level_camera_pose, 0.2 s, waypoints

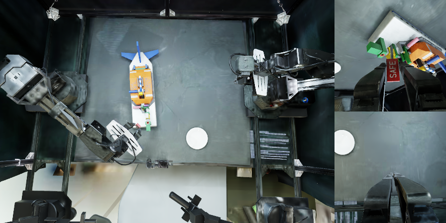R 253 708 239, -48 88 1, 2 1 100, 0. L -126 821 83, 20 89 42, -69 -17 70, 19. Camera 963, 0 98 18, 100 0 0
R563677310452588501502501600000 L469705271520589542431483570019

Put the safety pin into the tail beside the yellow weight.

L476702275535583542424499565000
